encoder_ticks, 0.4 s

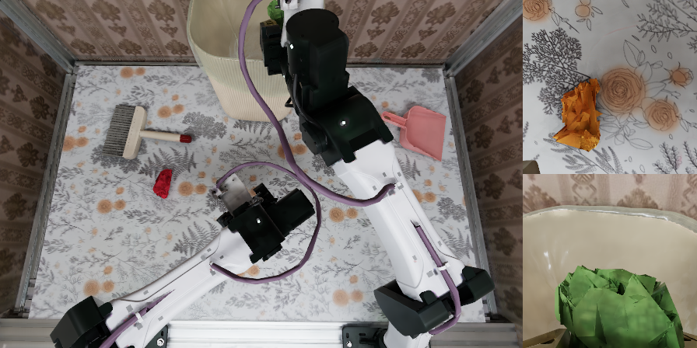R joints 28 124 131 -23 17 5, 578 -49 354, 94 19 -29, 20 -98 1, 40. L joints -53 117 94 -63 -30 -94, 311 29 98, 43 25 -87, 63 -77 10, 70. Camera 214 -14 750, 25 0 -97, 1 -100 0
2367,3459,3537,1781,2236,2104,40,1448,3376,3121,1332,1706,982,70

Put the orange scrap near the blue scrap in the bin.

2372,3523,3597,1839,2260,2096,0,1448,3391,3114,1283,1702,972,70
